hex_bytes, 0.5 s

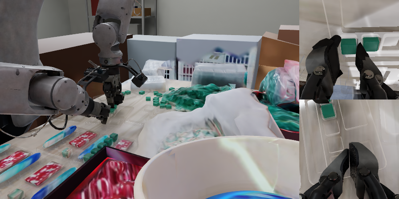R -139 322 739, 36 57 74, 90 0 -43, 0. L -134 329 856, 0 100 0, -23 0 -97, 18. Camera 352, 0 34 94, 100 1 0

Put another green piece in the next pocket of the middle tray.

800800800800800800FFF7FA7FB800802802808BAE
